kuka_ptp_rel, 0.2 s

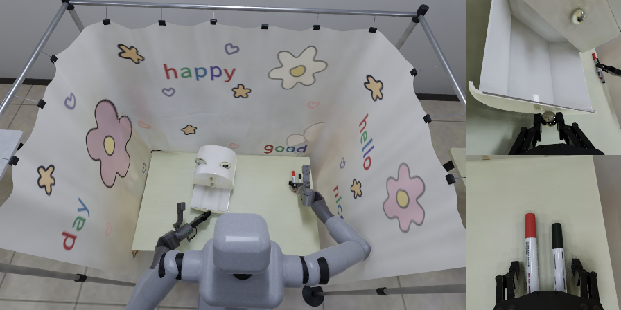R joints 32 53 -64 -80 84 20 -26, 522 -346 21, 64 -3 -77, -4 -100 0, 71. L joints 37 32 1 -106 -68 22 -17, 312 169 47, 68 -60 -43, -8 -64 77, 21. Camera -86 38 1427, 49 0 -87, 3 -100 1

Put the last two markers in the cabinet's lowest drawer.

R: PTP_REL {A1 0.09, A2 0.09, A3 0.04, A4 -0.13, A5 0.04, A6 0.16, A7 -0.01}
R: GRIP(72.1)
L: GRIP(13.4)
